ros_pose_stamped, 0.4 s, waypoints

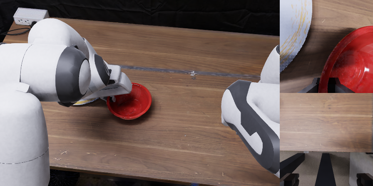R 324 -254 293, -4 -1 -100, 1 -100 1, 78. L 568 186 45, -1 -33 -94, 0 -94 33, 3. Camera -184 -5 1067, 61 7 -79, 11 -99 0
right_pose: {position: {x: 0.3240, y: -0.2540, z: 0.2932}, orientation: {x: 1.000, y: 0.004, z: -0.018, w: 0.004}}
right_gripper: {position: 0.0780}
left_pose: {position: {x: 0.5683, y: 0.1864, z: 0.0454}, orientation: {x: 0.985, y: 0.000, z: -0.004, w: 0.170}}
left_gripper: {position: 0.0034}

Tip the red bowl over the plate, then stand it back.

left_pose: {position: {x: 0.5691, y: 0.1863, z: 0.0404}, orientation: {x: 0.985, y: -0.001, z: -0.004, w: 0.172}}
left_gripper: {position: 0.0563}
